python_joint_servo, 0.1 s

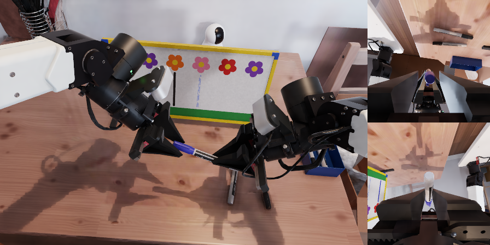R joints 17 89 59 -36 -53 -50, 269 -73 173, -1 85 -53, -98 9 16, 12. L joints -31 102 86 -56 45 54, 278 6 192, -17 -72 -67, 98 -7 -17, 31. Camera 2 -11 586, 65 1 -76, 5 -100 3
right.servo_j([0.295, 1.558, 1.023, -0.624, -0.925, -0.880])
right.gripper.move(0.012)
left.servo_j([-0.534, 1.777, 1.502, -0.979, 0.777, 0.941])
left.gripper.move(0.031)

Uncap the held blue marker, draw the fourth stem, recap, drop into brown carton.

right.servo_j([0.203, 1.543, 0.995, -0.701, -0.942, -0.966])
right.gripper.move(0.000)
left.servo_j([-0.485, 1.751, 1.496, -1.029, 0.798, 0.993])
left.gripper.move(0.034)
